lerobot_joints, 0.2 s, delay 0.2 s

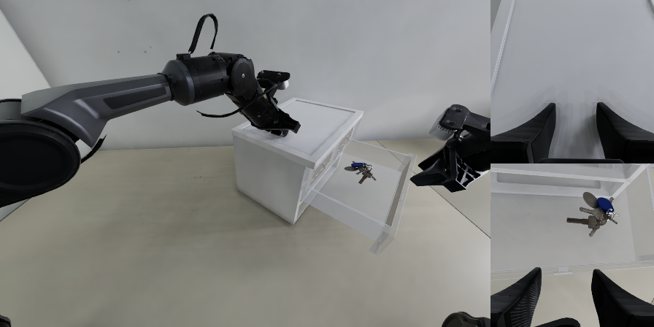R joints -42 81 -56 34 62 -101, 282 -404 196, 46 22 -86, 65 -74 16, 46. L joints -45 120 -115 1 46 0, 418 -106 244, 51 -47 -72, -69 -73 0, 39. Camera -13 -30 462, 79 3 -61, 0 -100 -4
{"right_j1.pos": -41.9, "right_j2.pos": 80.5, "right_j3.pos": -56.0, "right_j4.pos": 33.7, "right_j5.pos": 62.0, "right_j6.pos": -101.1, "right_grip.pos": 46, "left_j1.pos": -45.0, "left_j2.pos": 119.9, "left_j3.pos": -115.0, "left_j4.pos": 0.9, "left_j5.pos": 45.6, "left_j6.pos": 0.0, "left_grip.pos": 39}

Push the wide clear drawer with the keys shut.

{"right_j1.pos": -48.9, "right_j2.pos": 89.3, "right_j3.pos": -58.6, "right_j4.pos": 30.3, "right_j5.pos": 65.8, "right_j6.pos": -108.2, "right_grip.pos": 47, "left_j1.pos": -45.0, "left_j2.pos": 120.7, "left_j3.pos": -115.2, "left_j4.pos": 0.8, "left_j5.pos": 47.1, "left_j6.pos": 0.1, "left_grip.pos": 38}
